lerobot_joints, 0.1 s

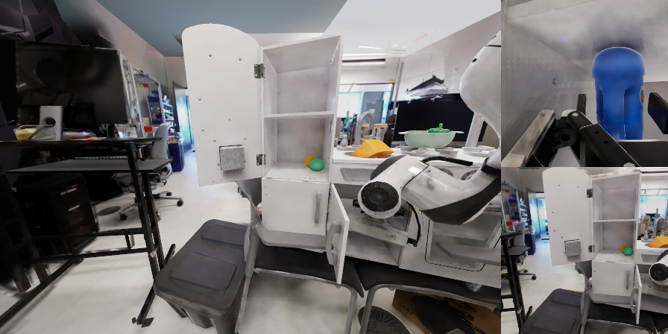R joints -19 71 8 -83 -122 130 147, 709 -270 51, 48 -74 -48, 84 54 -1, 63. Camera 313 370 380, 92 -30 -24, -31 -95 -3
{"j1.pos": -19.5, "j2.pos": 71.2, "j3.pos": 8.4, "j4.pos": -82.8, "j5.pos": -122.1, "j6.pos": 129.7, "j7.pos": 146.8, "grip.pos": 72}

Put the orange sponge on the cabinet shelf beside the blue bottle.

{"j1.pos": -17.7, "j2.pos": 68.0, "j3.pos": 8.9, "j4.pos": -89.4, "j5.pos": -122.0, "j6.pos": 126.7, "j7.pos": 150.1, "grip.pos": 71}
